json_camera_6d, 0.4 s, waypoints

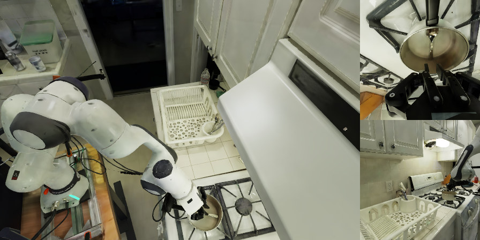R 109 384 790, 49 66 57, 26 -73 63, 20. Camera 966, 0 -64 -77
{"arm": {"position": [0.109, 0.384, 0.790], "rotation": [-0.831, 0.157, 0.533, 0.264, -0.732, 0.628], "gripper": 0.020}}

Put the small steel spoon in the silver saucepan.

{"arm": {"position": [0.062, 0.358, 0.779], "rotation": [-0.870, 0.087, 0.485, 0.269, -0.741, 0.616], "gripper": 0.020}}
